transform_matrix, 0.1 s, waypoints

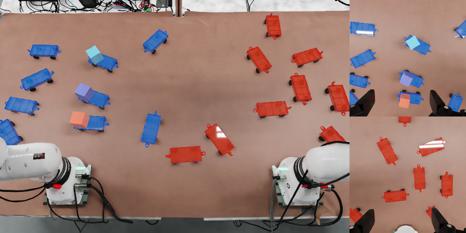R 508 -551 519, -9 -2 -100, -2 -100 2, 89. L 541 494 507, -3 1 -100, 7 -100 -1, 88. Camera -93 17 1041, 34 1 -94, 0 -100 -1
right matrix: 0.996 -0.019 -0.090 0.508 -0.021 -1.000 -0.019 -0.551 -0.090 0.021 -0.996 0.519; gripper: 0.089
left matrix: 0.997 0.067 -0.031 0.541 0.068 -0.998 0.009 0.494 -0.030 -0.011 -0.999 0.507; gripper: 0.088

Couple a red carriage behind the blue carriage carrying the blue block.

right matrix: 0.996 -0.019 -0.090 0.508 -0.021 -1.000 -0.019 -0.556 -0.090 0.021 -0.996 0.514
left matrix: 0.997 0.067 -0.031 0.541 0.068 -0.998 0.009 0.492 -0.030 -0.011 -0.999 0.501; gripper: 0.049
